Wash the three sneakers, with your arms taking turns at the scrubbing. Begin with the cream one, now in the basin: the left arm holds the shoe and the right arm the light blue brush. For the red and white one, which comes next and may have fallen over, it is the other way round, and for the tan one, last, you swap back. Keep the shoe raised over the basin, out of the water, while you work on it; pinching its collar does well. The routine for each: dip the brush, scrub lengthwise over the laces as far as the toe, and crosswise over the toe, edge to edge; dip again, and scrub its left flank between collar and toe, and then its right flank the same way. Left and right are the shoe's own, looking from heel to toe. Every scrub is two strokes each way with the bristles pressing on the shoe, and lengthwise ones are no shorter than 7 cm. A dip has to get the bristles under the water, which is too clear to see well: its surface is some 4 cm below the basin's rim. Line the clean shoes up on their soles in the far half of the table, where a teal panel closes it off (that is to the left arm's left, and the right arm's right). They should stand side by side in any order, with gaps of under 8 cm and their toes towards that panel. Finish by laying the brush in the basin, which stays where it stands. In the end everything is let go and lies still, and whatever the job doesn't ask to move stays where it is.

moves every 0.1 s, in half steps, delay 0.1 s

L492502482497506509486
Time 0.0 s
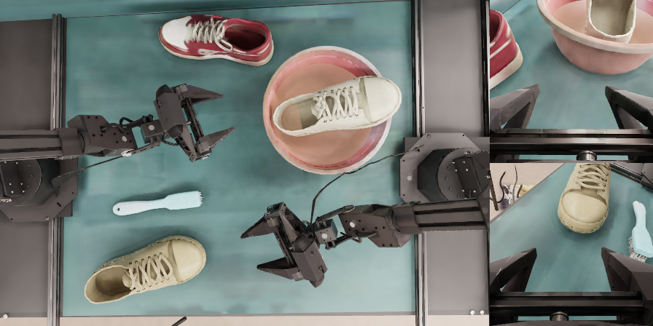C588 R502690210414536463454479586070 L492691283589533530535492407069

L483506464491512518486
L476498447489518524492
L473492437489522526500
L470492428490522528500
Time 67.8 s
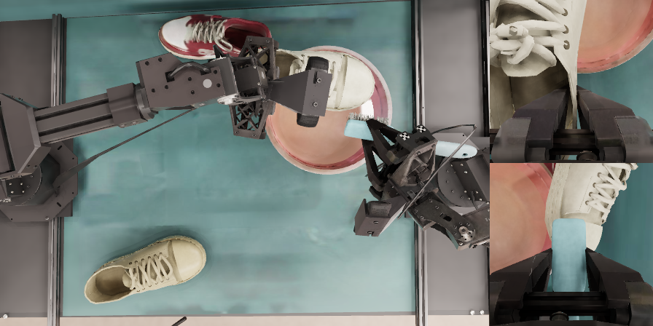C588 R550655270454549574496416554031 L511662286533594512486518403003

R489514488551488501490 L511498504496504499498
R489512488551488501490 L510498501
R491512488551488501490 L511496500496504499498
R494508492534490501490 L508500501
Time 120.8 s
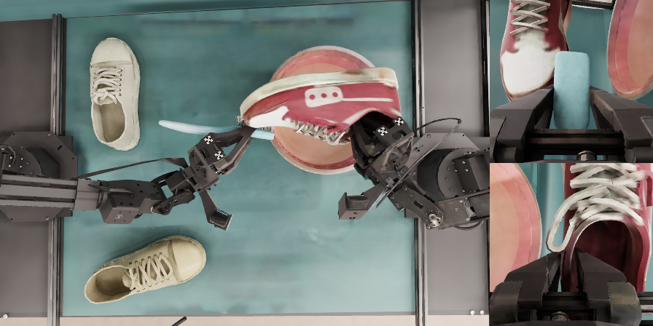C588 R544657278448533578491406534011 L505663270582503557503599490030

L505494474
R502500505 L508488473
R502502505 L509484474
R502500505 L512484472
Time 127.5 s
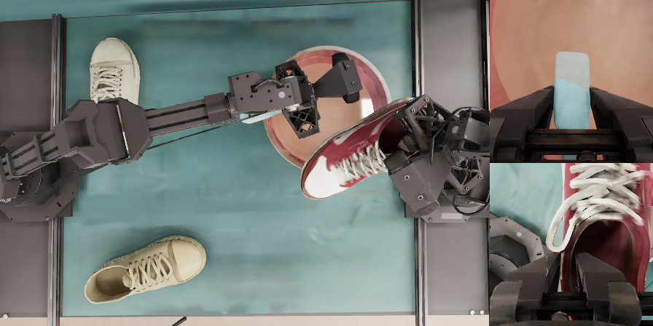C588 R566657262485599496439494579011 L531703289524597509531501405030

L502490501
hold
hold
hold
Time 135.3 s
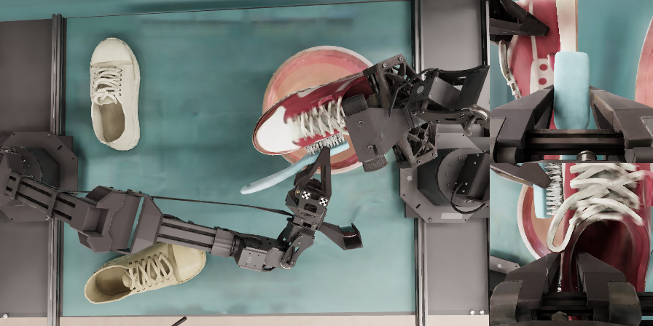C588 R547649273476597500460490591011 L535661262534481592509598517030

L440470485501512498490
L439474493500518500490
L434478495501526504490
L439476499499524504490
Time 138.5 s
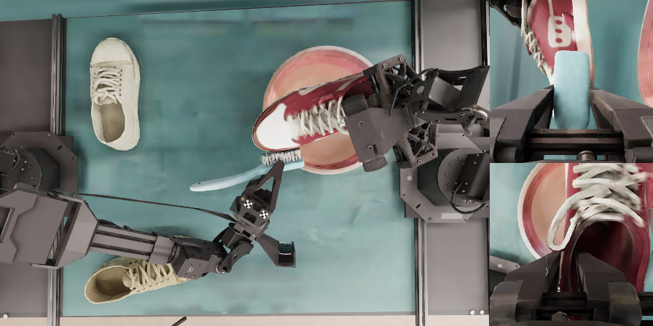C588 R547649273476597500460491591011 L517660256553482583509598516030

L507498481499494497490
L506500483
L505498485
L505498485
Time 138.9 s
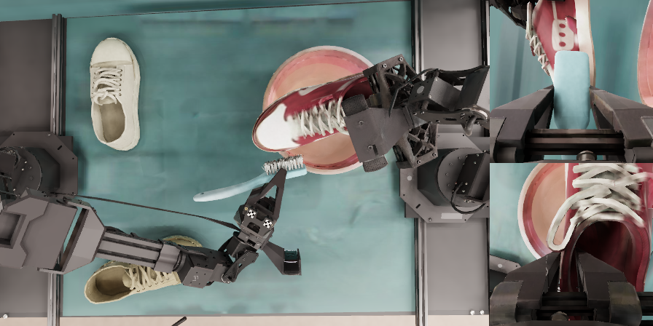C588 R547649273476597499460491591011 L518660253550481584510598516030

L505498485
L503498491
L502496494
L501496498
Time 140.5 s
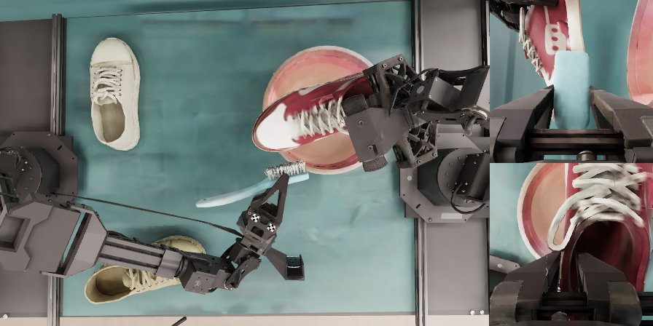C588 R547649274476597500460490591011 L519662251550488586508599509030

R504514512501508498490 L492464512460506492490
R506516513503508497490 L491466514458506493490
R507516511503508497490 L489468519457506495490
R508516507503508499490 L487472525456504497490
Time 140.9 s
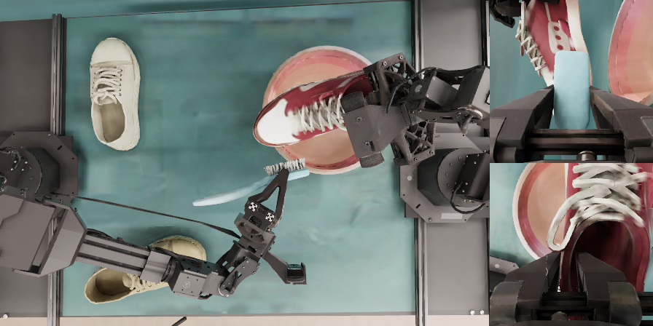C588 R548651275477597502462489592011 L519659251553507585510598485030

R508514507501508498490 L485474529456504497490
R508512507501508498490 L486476533455504497490
R509512505503506499490 L486480533455504497490
R507512505503506499490 L484478533455504497490
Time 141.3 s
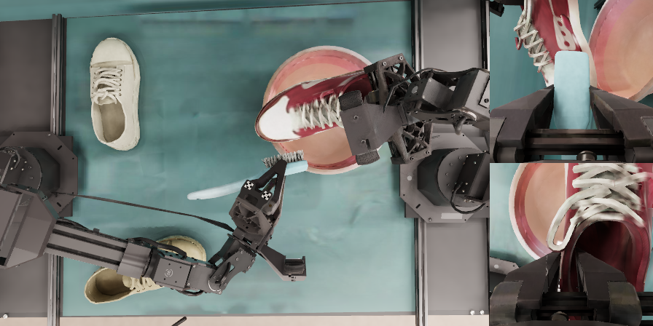C588 R549654276479598503465489593011 L517656254555529578511591459030

R508512503502506501490 L484480533455504497490
R508510503502506501490 L484482533455504495490
R506510500 L484484533455504495490
R507510498502506501490 L486486533455504495490
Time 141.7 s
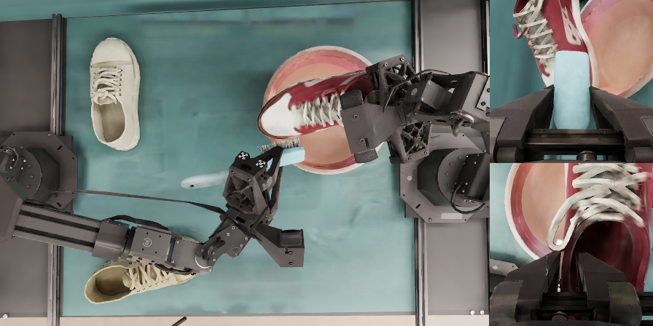C588 R550656277479598505468488594011 L516653259557548567511576436030

R505510498 L486486533454504492490
R504510495502506501490 L486486533454504492490
R504510495 L484490533455504490490
R501508496 L485492531455504490490
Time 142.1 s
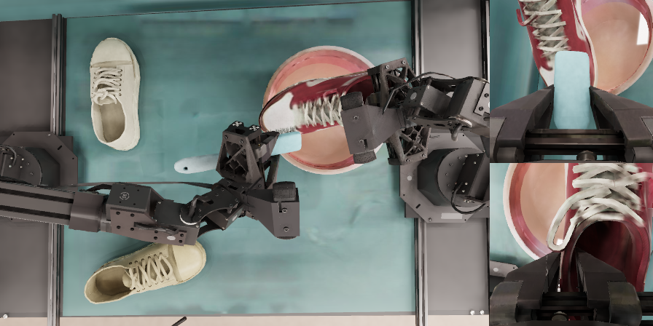C588 R551658276479598507470487595011 L514651264560562551512555418030

R502508494503504499490 L485492529457504489490
R504508495 L487492529457502489490
R502508494 L488494528455502488490
R502506494502504501490 L488494528456502486490
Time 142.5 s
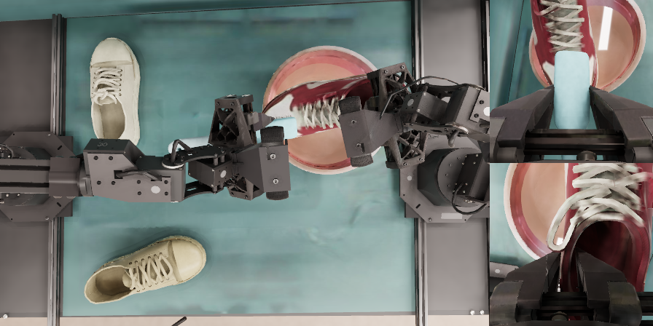C588 R551659275480598508472487595011 L512650268563570532513532406030

R502506494 L487494529457500485490
R500506494501504503490 L488496528457500485490
R500506494 L489496526457498485490
R500506494502504501490 L491498526459498485490
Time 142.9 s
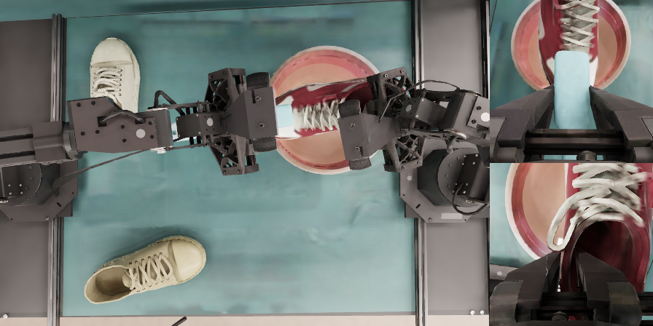C588 R551660274480598508473486595011 L510650273568572514513506401030

R500506494 L491498526459498485490
R500506494502504501490 L491500526457498483490
R499506496 L491498526458496481490
R498504495501504503490 L490498528458494481490
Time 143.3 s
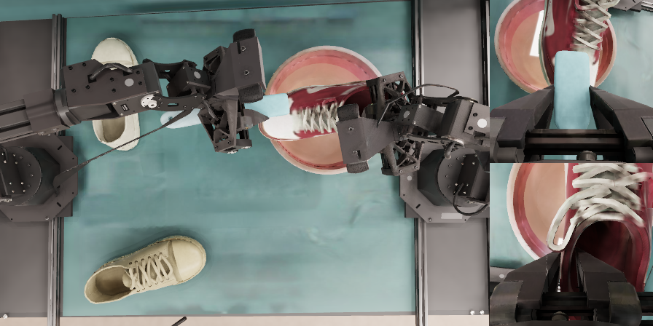C588 R551661273480597509475486596011 L509651277573568496513481403030

R498504495 L491502526457494483490
R497506497504504501490 L491504526457496483490
R497506497 L491508524457496483490
R495504496504504501490 L495516526455496482490
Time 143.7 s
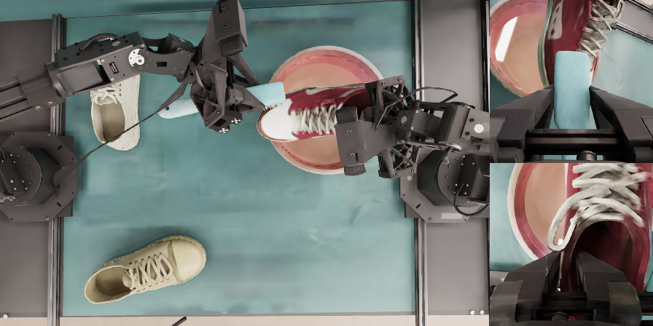C588 R550662272479597510477485596011 L508650281579559484511461409030

R495504496 L496528524455496484490
R494504498501504503490 L497528527455496484490
R493502502 L498530525455496482490
R491502501502504501490 L496530524455496482490
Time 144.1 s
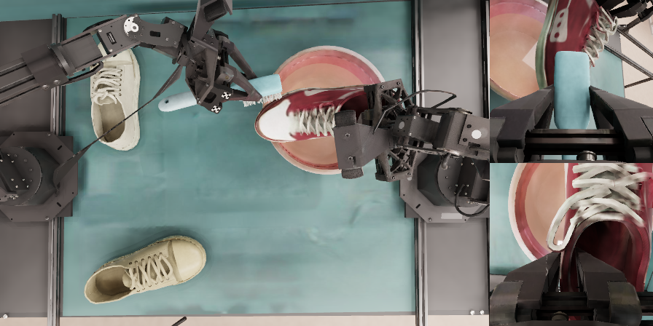C588 R549662271478597512478483596011 L507651284584545471506439421030

R490502503504506501490 L496530524455494482490
R489500502504504501490 L496532522458494481490
R491500501 L497526516471494487490
R490500503501502503490 L497524514474496489490
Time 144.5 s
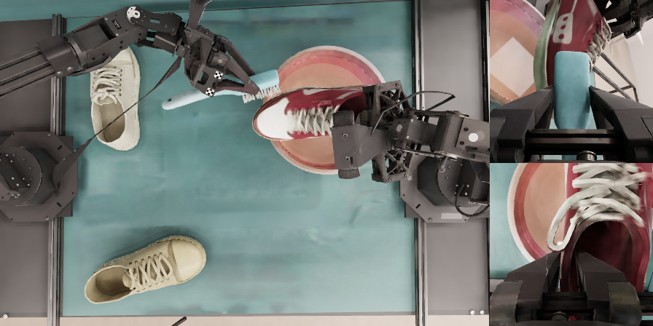C588 R548663271477596513481482597011 L506654287589527464498422437030

R488498504 L497524516474496489490
R488498504503504503490 L496526518472496488490
R490498505 L496524518472494488490
R489496502 L496524518474494489490
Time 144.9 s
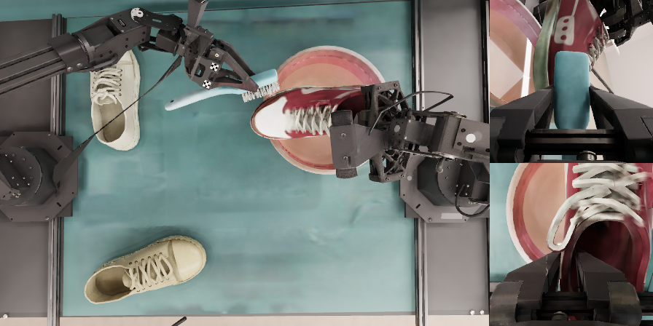C588 R547663271476596514482482597011 L506657289591514461492414450030

R488496504504504501490 L494524517475494487490
R488494504 L495520515480494491490
R490494505 L495516513487494495490
R492494504 L497512509494494498490
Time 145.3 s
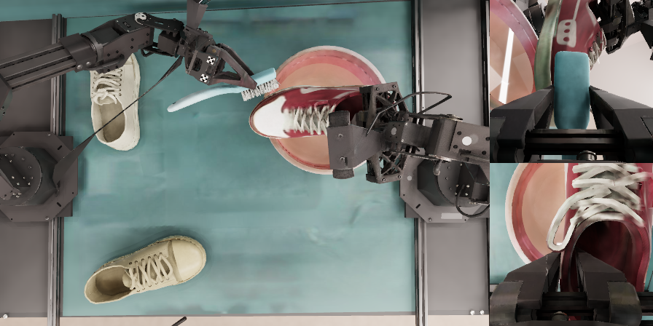C588 R547663271477596515483481597011 L506659290592504460487409460030

R492494504 L497510509496496499490
R492494504 L497510509496496501490
R492494504 L497510509496496501490
R495496502 L497510508
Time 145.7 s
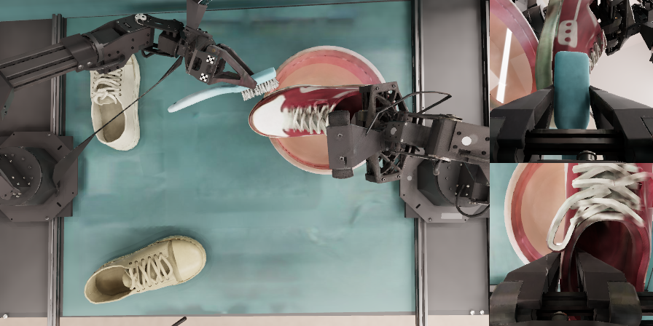C588 R546663272476596516484480597011 L506660290592503461487409461030

L498508506
hold
hold
hold
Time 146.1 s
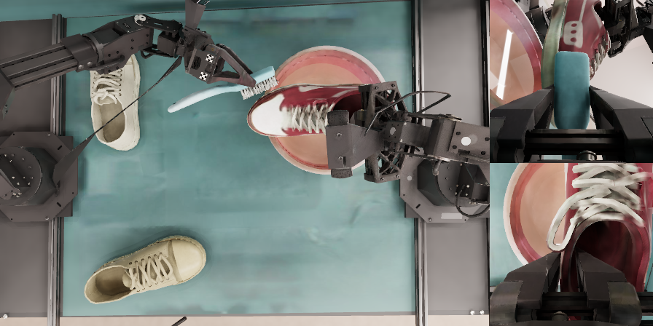C588 R546662272476596516484480597011 L505660291592503462487408462030

hold
L509510486495502496490
L521520469490504492490
L526512473491508495490
L531500479496510499490
L547484500501520503490
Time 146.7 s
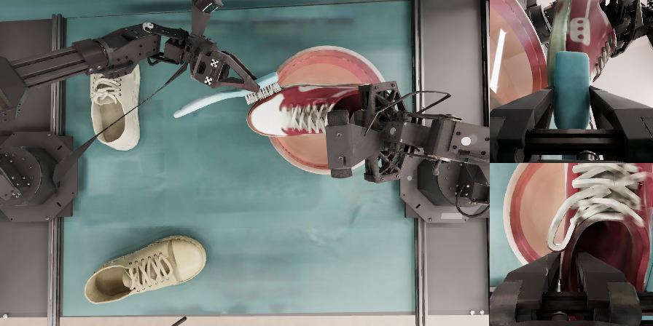C588 R546662272476596516484480597011 L508664289592500461485407466030

L562474509504530506490
L576470506507538509490
L580468503510540508490
L561474496511530506490
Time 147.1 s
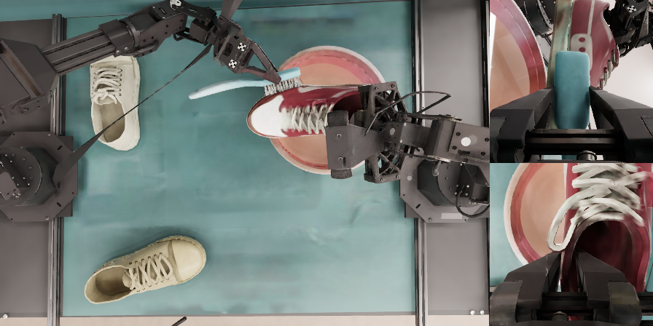C588 R546662272476596516484480597011 L518662293585504447485406470030

L560476487509526503490
L567472486509526503490
L559472483508520501490
L545474480507512498490
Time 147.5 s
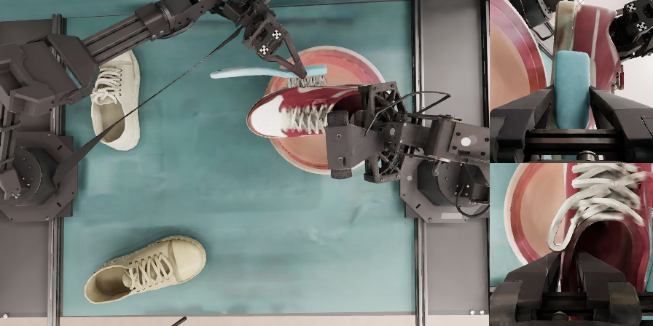C588 R546662272476596516484480597011 L528661294576509435485406470030

L517478483504506495490
L495480483504502495490
L467484484503494492490
L444484484501484490490
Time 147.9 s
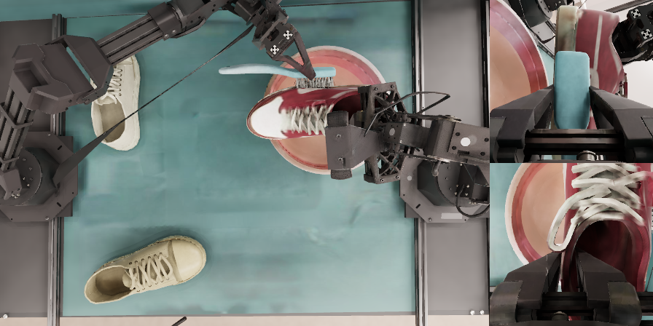C588 R545662271476596515484480597011 L530662294574509434484406469030

R502498505 L429478479498474487490
R502500505 L425478471497468484490
R501498504 L442478471498474487490
L444484465498474489490
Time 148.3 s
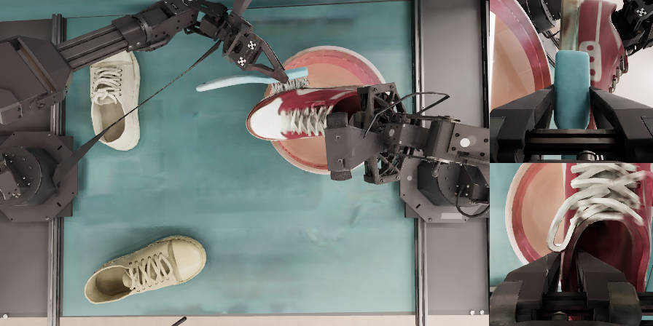C588 R545662271476596516483480596011 L519664293585504447484407468030

L439490461496470486490
L448490462498476489490
L461488465498486493490
L492480474499498496490
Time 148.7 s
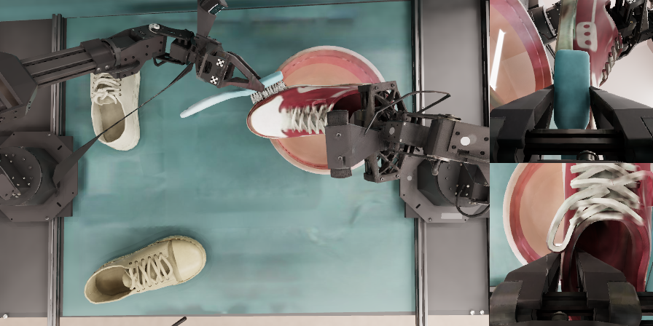C588 R546662272476596516484480597011 L509666290593499463485407467030

L513474481503506497490
L541468493506520502490
L563464503507532505490
L577466504508538507490
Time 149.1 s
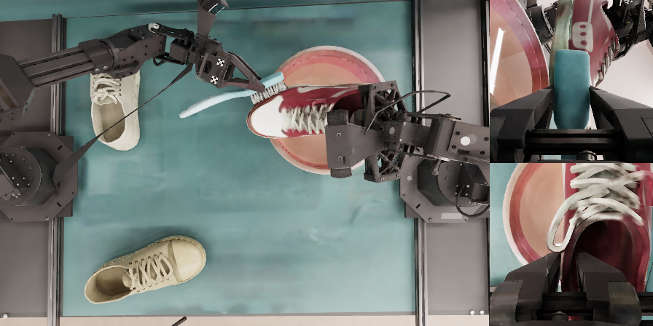C588 R546662272476596516484480597011 L511664290591500459485406468030

L580470503512540508490
L561476496511532506490
L561476490509528503490
L567472486508526503490
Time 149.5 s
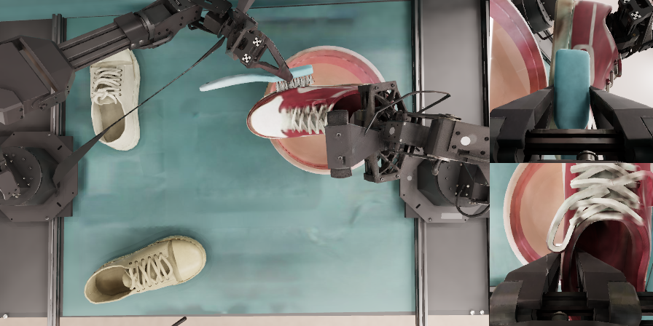C588 R546662272476596516484480597011 L522662293582506443485406469030

L559474483508520501490
L545474480507512498490
L517478481505506498490
L497480480503502497490
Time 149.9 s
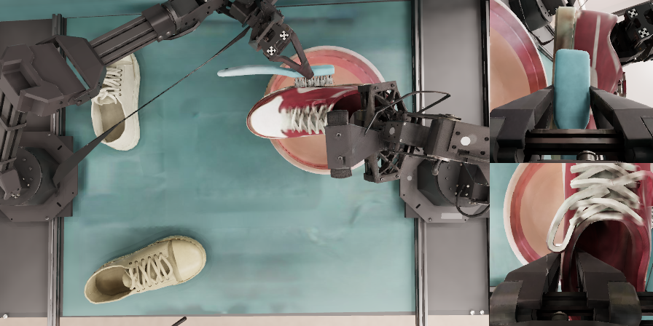C588 R546662272476596516484480597011 L530661294576509436485406469030

L469484479503494492490
L446486479501486490490
R502500505 L431482473500476487490
R502500505 L427484468497470484490
